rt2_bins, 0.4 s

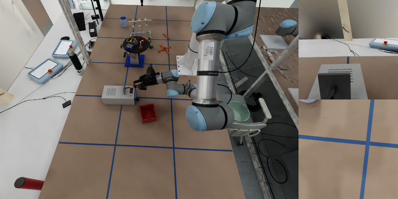R 506 -773 196, -4 2 -100, 10 -100 -3, 87. L 492 377 151, 93 1 -37, 0 -100 -3, 45. Camera 377 1107 1048, 1 -55 -83, -100 -3 1

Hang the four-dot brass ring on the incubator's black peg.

0 128 128 128 128 128 128 2 127 131 129 127 127 128 240
